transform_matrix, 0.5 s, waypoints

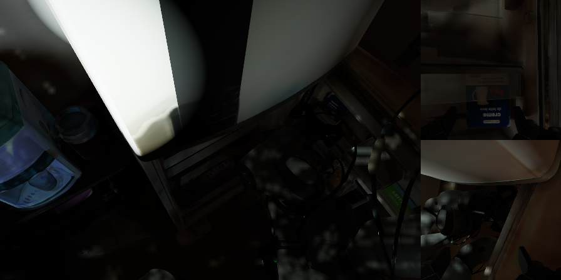R 276 -456 499, -14 64 -75, 42 -65 -63, 89. L 313 -401 298, 36 -91 -19, 93 36 1, 80. Camera 16 62 906, 46 -16 -87, -33 -95 0
right matrix: 0.897 0.421 -0.138 0.276 0.404 -0.650 0.643 -0.456 0.181 -0.633 -0.753 0.499; gripper: 0.089
left matrix: -0.059 0.931 0.360 0.313 0.178 0.364 -0.914 -0.401 -0.982 0.010 -0.187 0.298; gripper: 0.080

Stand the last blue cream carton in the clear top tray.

right matrix: 0.897 0.420 -0.138 0.276 0.404 -0.652 0.642 -0.456 0.179 -0.632 -0.754 0.499
left matrix: -0.065 0.928 0.367 0.319 0.167 0.373 -0.913 -0.410 -0.984 0.002 -0.179 0.296
